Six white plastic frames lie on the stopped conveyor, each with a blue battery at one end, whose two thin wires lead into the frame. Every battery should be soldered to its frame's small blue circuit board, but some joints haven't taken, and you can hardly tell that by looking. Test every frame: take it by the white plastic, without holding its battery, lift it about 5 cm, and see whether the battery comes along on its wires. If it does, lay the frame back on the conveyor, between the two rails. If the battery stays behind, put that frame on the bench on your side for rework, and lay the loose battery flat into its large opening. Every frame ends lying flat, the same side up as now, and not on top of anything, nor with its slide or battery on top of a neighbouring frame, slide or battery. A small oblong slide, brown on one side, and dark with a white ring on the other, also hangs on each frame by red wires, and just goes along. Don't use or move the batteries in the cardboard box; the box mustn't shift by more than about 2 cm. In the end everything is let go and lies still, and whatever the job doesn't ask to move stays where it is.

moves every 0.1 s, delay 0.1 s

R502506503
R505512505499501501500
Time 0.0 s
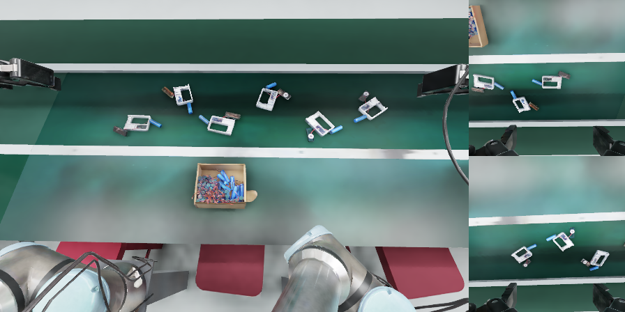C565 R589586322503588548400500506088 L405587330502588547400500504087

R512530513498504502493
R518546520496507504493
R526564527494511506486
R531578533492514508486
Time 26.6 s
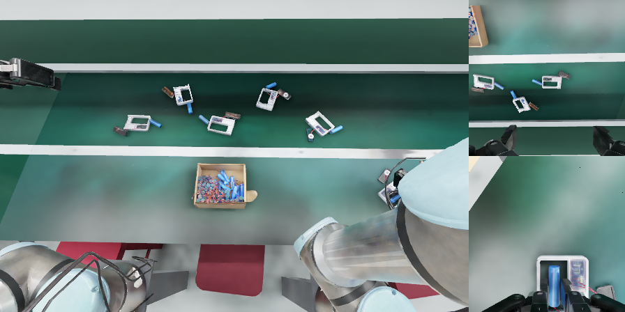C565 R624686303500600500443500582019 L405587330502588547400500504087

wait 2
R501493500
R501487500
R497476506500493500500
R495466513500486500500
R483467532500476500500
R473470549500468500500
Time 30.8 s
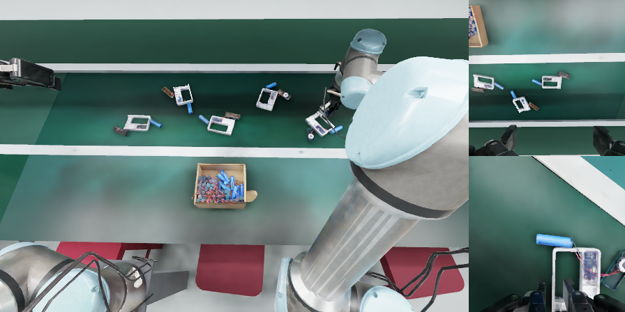C565 R581686378500600500419500441024 L405587330502588547400500504087

R500516498500501500476
R500510498500501500476
R500505498500501500479
R500502499500500500480
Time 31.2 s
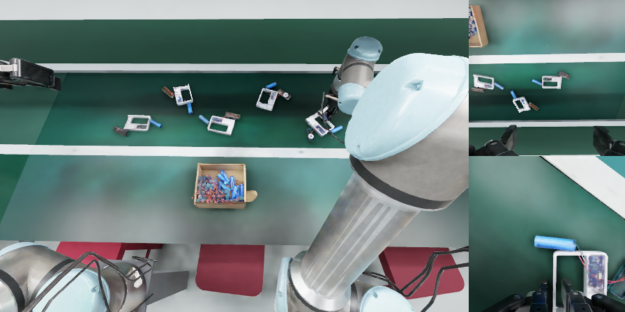C565 R581690377500600500419500442014 L405587330502588547400500504087

R500495499500500500493
R500489499
R500475499
R500461499
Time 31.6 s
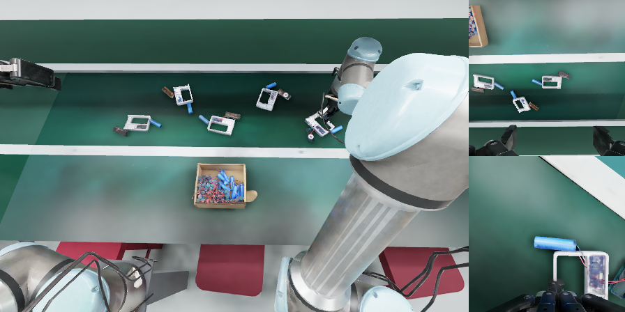C565 R581689377500600499419500442002 L405587330502588547400500504087

R500459501
R500463501
R500472501
R500480501
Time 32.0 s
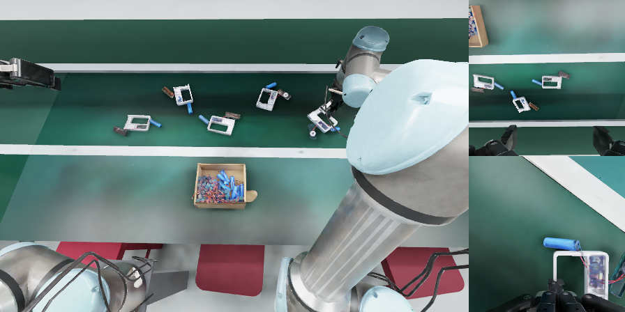C565 R581681377500600499419500442002 L405587330502588547400500504087

R500487500
R500492500
R500494500
R500496501
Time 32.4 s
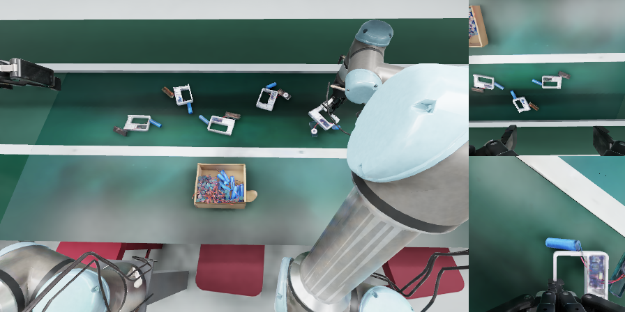C565 R581678377500600499419500442003 L405587330502588547400500504087

R501497501
R501497501
hold
hold
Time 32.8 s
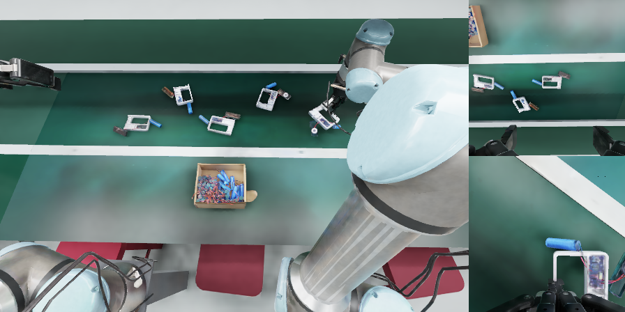C565 R581678377500600500419500442003 L405587330502588547400500504087

hold
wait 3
R499507500
R499513500
R499525500
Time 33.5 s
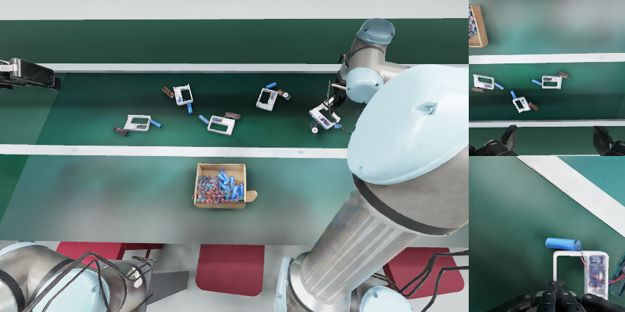C565 R581677377500600500419500442003 L405587330502588547400500504087

R499537499
R499537498
R499535498
R499528498
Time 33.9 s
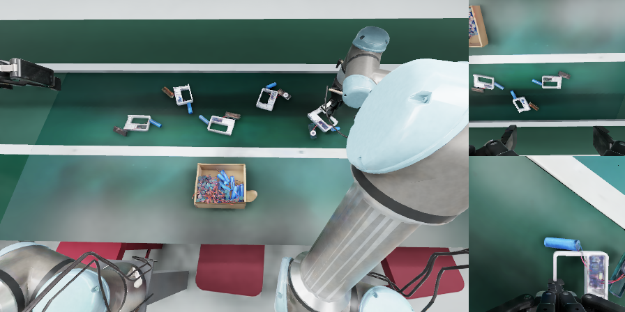C565 R581685377500600500419500442003 L405587330502588547400500504087

R499522498
R499516499499500500522
R499511499499500500522
R499508499500500500522
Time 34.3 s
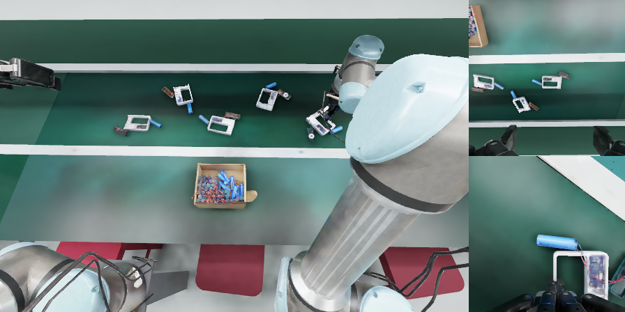C565 R581689377500600500419500442003 L405587330502588547400500504087

R499505499500500500522
R499504499500500500511
R499503498
R499502498
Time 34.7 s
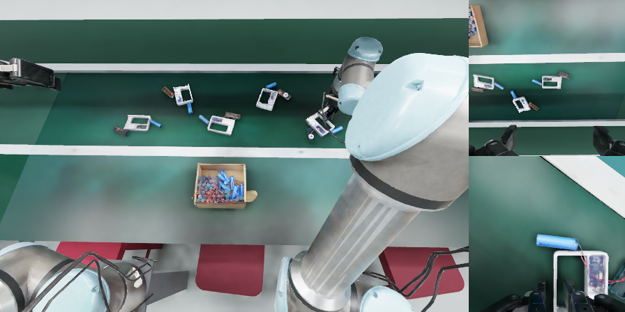C565 R581690377500600500419501442025 L405587330502588547400500504087

hold
hold
hold
hold
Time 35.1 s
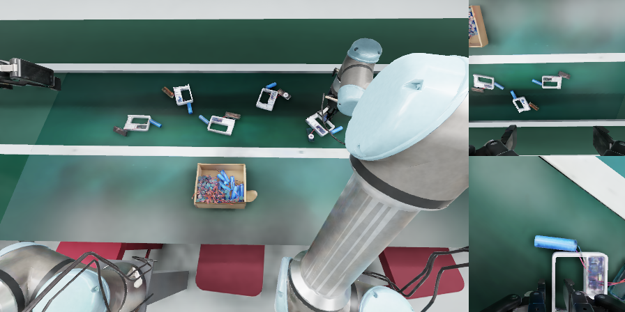C565 R581691377500600500419500442025 L405587330502588547400500504087

hold
R500492501
R500485501
R493472504500486500500
R487459508500471500500
R469459515500452500500
R454463521500439500500
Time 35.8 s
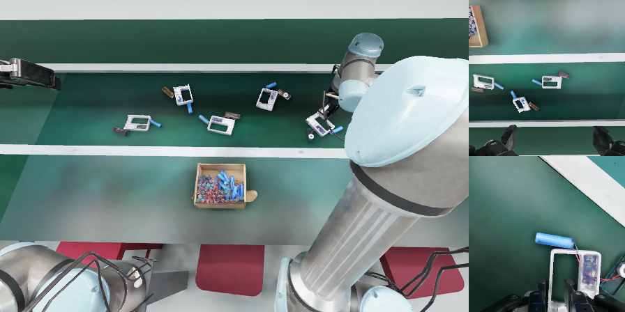C565 R579684378500600499427500431025 L405587330502588547400500504087

R440473526501430500500
R431482529501426500500
R428490530501423500500
R427496530500422500500
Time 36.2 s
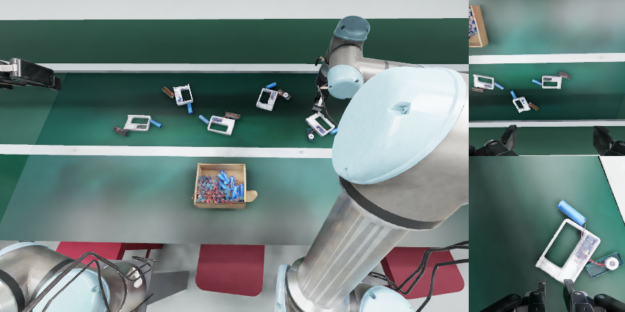C565 R567679383500600500470500405025 L405587330502588547400500504087

R426499531500421500500
R426500531500421500500
R423501532500420500500
R420501533500420500500
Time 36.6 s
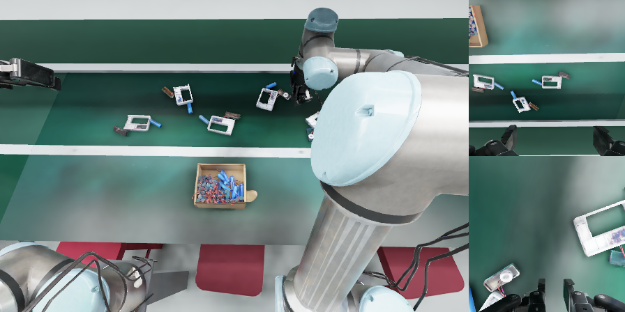C565 R547678391500600500542500409025 L405587330502588547400500504087

R419501533500426500500
R419501533500432500500
R434501527500449500500
R448501521500463500500
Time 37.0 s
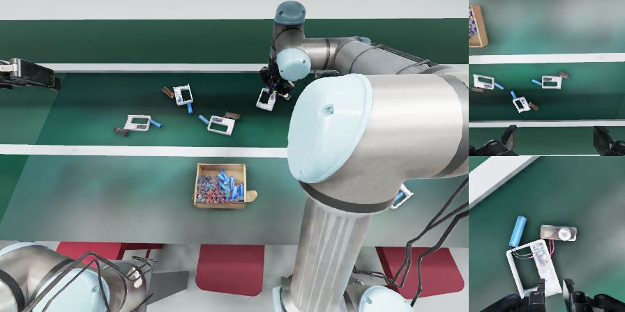C565 R528678398500600500586500449025 L405587330502588547400500504087

R465500515500477500500
R477500510500486500500
R487500506500492500500
R493500504500496500500
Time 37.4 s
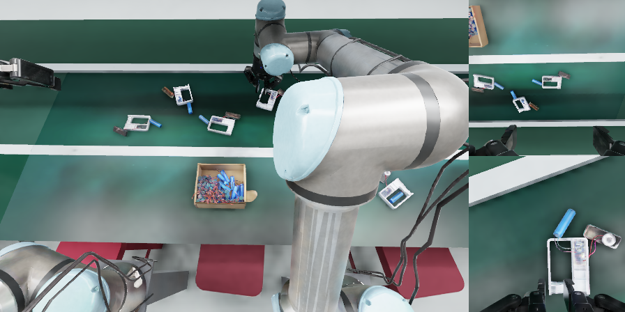C565 R520679401500600500594500465025 L405587330502588547400500504087

R496500502
R498500502
hold
hold
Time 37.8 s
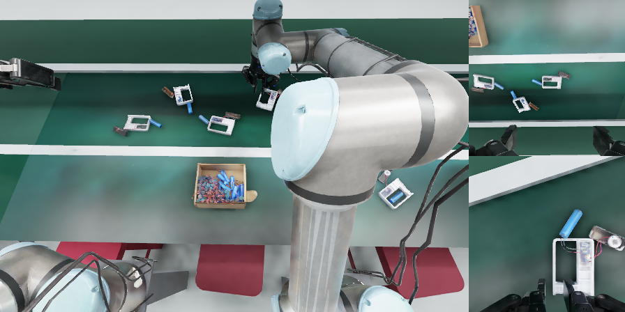C565 R519679401500600500595500467025 L405587330502588547400500504087

hold
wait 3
R503504503
R505508506
R507520509
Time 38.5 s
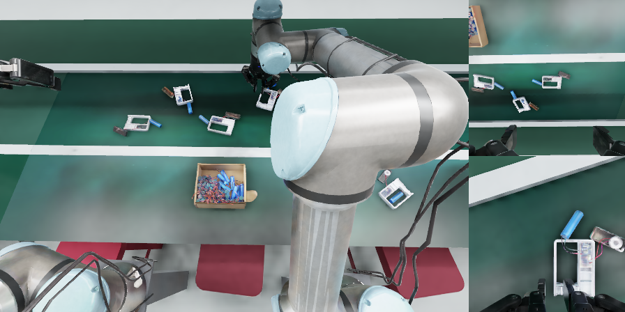C565 R518679402500600500595500468025 L405587330502588547400500504087

R509531512
R507534510
R505534507
R503528504500500500495
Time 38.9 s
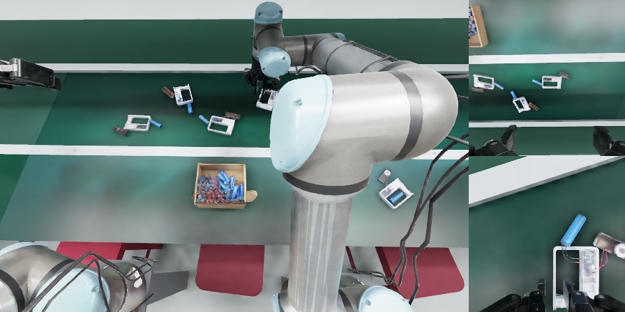C565 R520686404500600500595500468025 L405587330502588547400500504087

R502523502500500500495
R502516500500500500475
R502510499500500500475
R502506499500500500479
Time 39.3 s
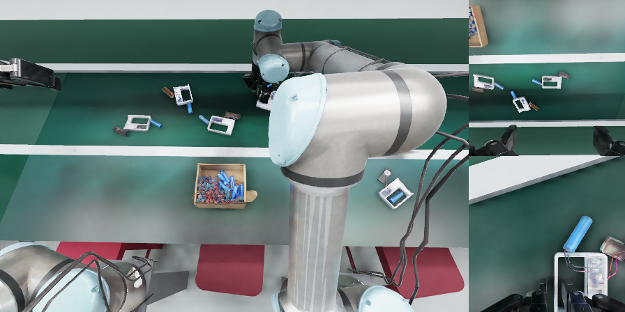C565 R520691405500600500595500468020 L405587330502588547400500504087

R502503499500500500480
R502496499499500500493
R501490499
R501475499
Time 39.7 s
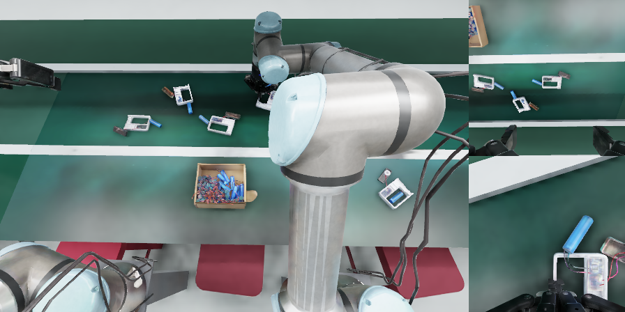C565 R520691405500600500595500468002 L405587330502588547400500504087

R501461500
R501458501
R501462501
R501471501
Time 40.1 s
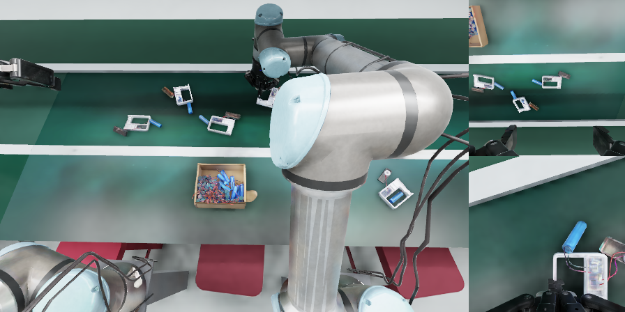C565 R521683405501600499595499468002 L405587330502588547400500504087

R500479501
R500486501
R500491501
R500493501
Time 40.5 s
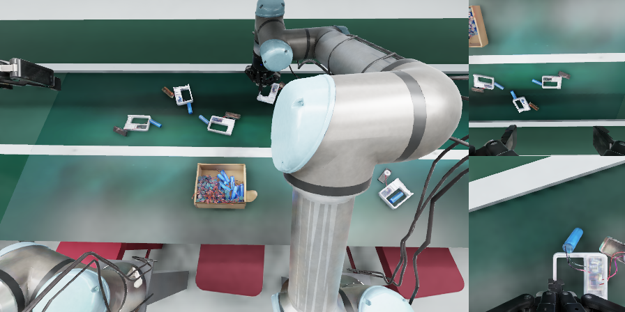C565 R521679405501600499595499468002 L405587330502588547400500504087

R500495501
R500496501
R500497501
hold
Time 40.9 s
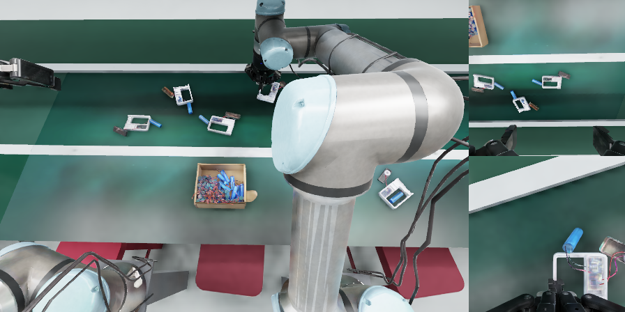C565 R521678405501600499595499468002 L405587330502588547400500504087

hold
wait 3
R500507499
R498513498
R496525497
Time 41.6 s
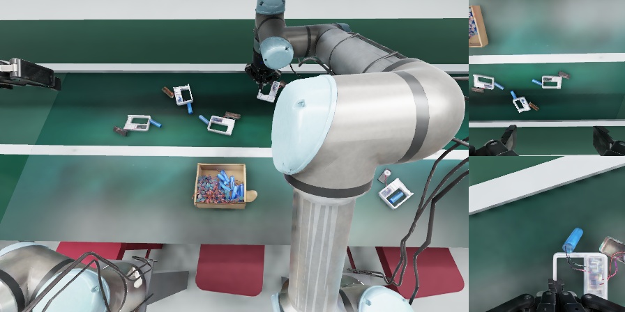C565 R520678405500600500595500468002 L405587330502588547400500504087

R495537494
R495538494
R495536495
R496529496
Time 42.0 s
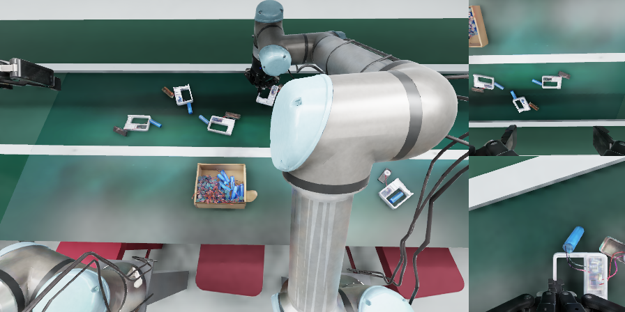C565 R520684405500600500595500468002 L405587330502588547400500504087

R497524497
R498517497500500500523
R498512497500500500523
R498509497500500500523
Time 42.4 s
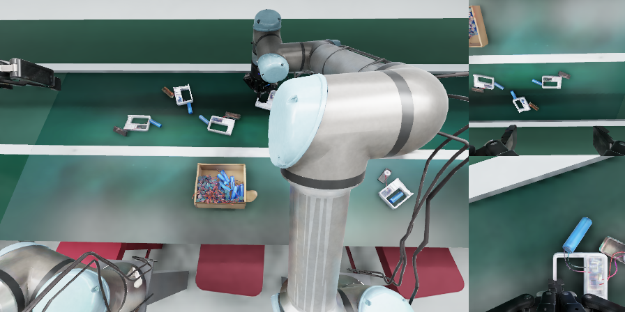C565 R520689404500600500595500468002 L405587330502588547400500504087

R498506498500500500523
R498505498499500500511
R499504498
R499503498
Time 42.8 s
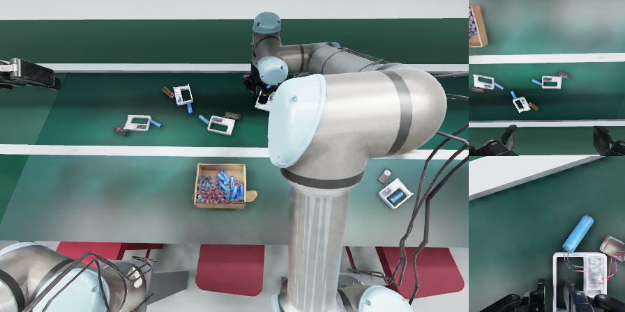C565 R519691404500600500595500467025 L405587330502588547400500504087

hold
hold
hold
hold
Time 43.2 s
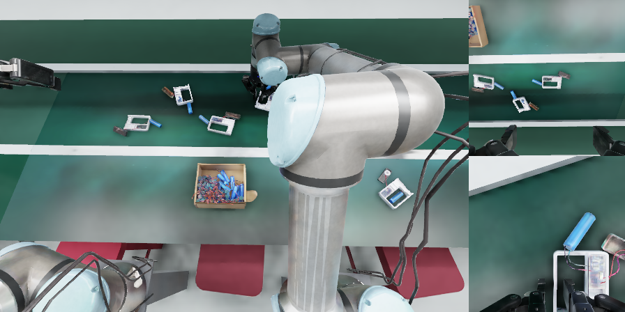C565 R519692403500600499595499467025 L405587330502588547400500504087

R500498501
R500498502
R500498502
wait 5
R501493499
R501486499
R508468498500500500506
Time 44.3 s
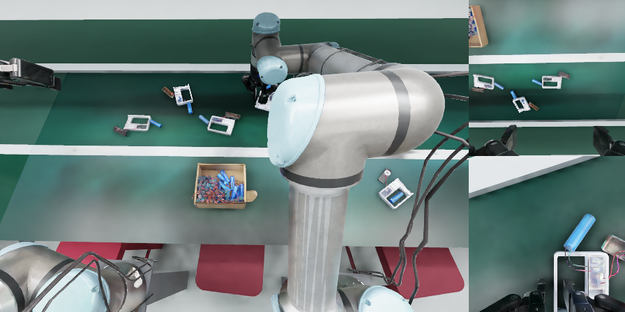C565 R519691404500600499595499467025 L405587330502588547400500504087

R516451498501500500506
R540446494501500500512
R562446491501500500512
R582455487500500500513
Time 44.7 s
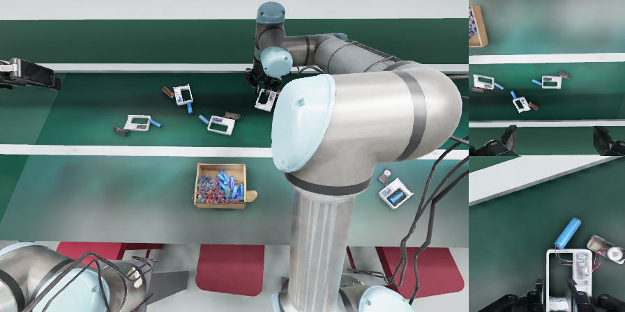C565 R523682403500600500595500467030 L405587330502588547400500504087

R596465484500500500512
R604471482500500500512
R608476481500500500511
R610478480500500500513
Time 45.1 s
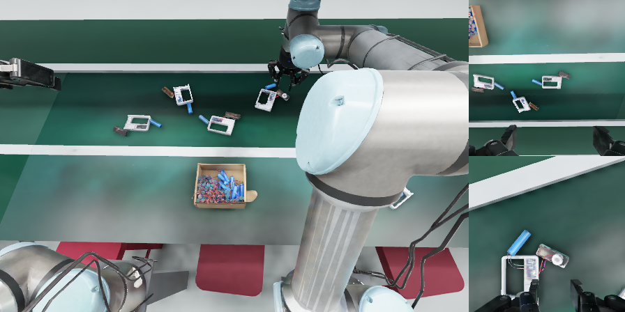C565 R547671400500600500595500467043 L405587330502588547400500504087

R611479480500500500511
R606481481500500500512
R600482482500500500511
R579486485500500500507
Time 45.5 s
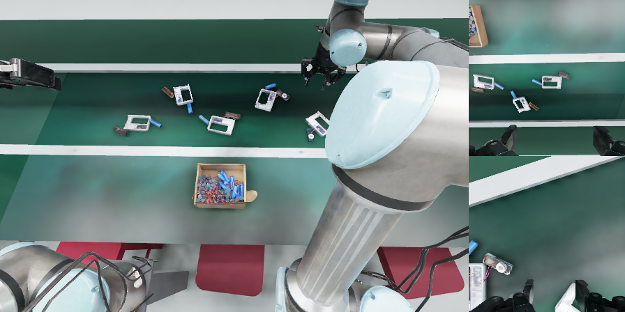C565 R573667396500600500595500467054 L405587330502588547400500504087

R560489488500500500506
R540493492
R526495494
R515497496
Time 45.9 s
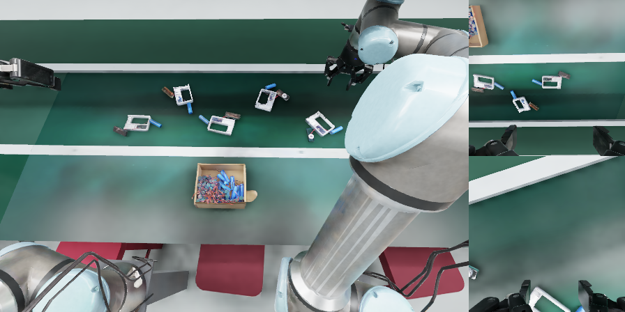C565 R587664394500600500595500467060 L405587330502588547400500504087

R508498497
R504499498
R502500498
R501500499
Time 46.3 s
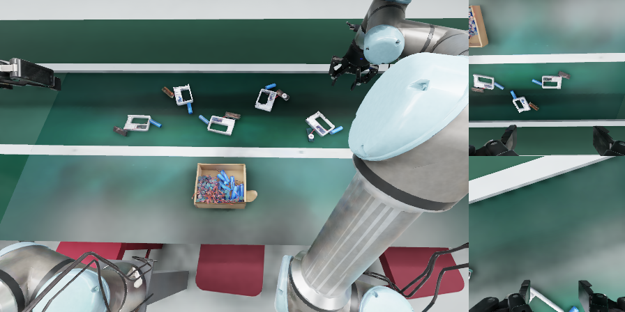C565 R589664393500600500595500467060 L405587330502588547400500504087

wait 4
L500506502499499499500
L500513505499497499500
L499531512497492496492
L499548519495487494492
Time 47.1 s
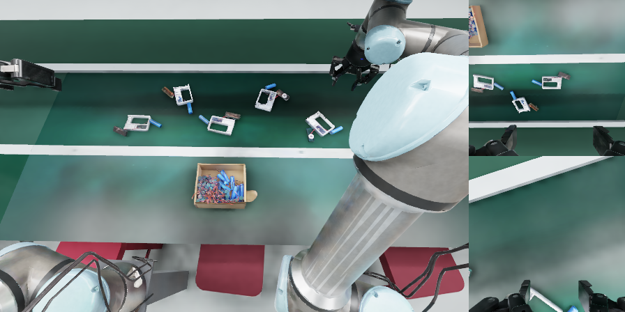C565 R589664393500600500595500467060 L405588330502588547400501503087

L498568526492479490485
L497583531490472487485
L496593535488466486482
L496598538487462485486
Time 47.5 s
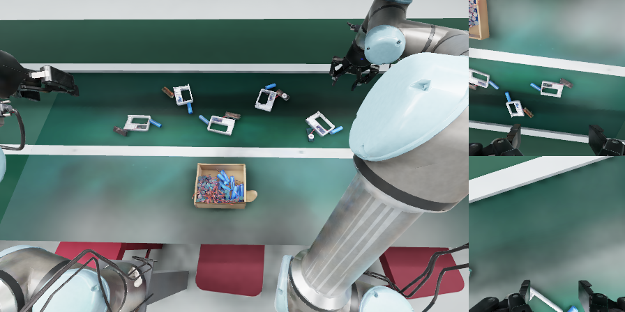C565 R589664393500600500595500467060 L405602336502591542401508488077

L496600541486458485483
L496601543485455485486
L496600546484451486482
L496599548483449487486
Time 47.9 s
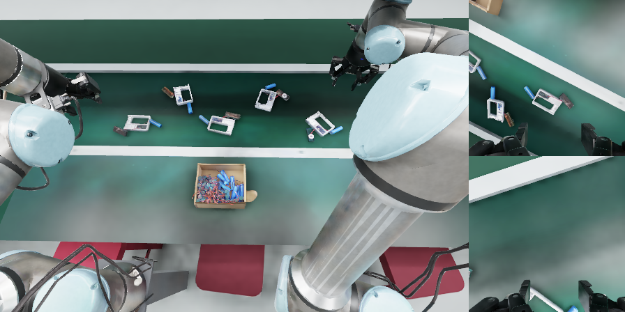C565 R589664393500600500595500467060 L404629347501595530415517450062

L496597552483446488481
L496595556483445490484
L497592561483445492480
L497590564484445494483
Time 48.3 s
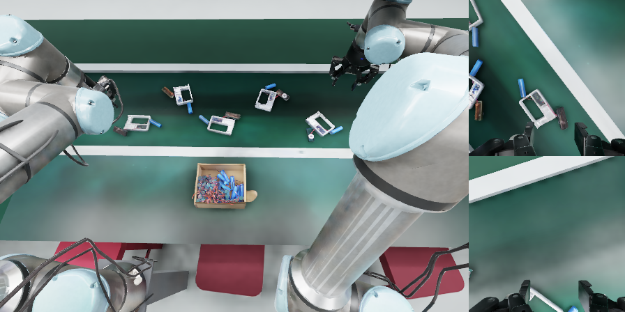C565 R589664393500600500595500467060 L403652359500599516447514416047

L497581565485451496481
L497574564487457497484
L498557552491468499486
L498542540493477499491
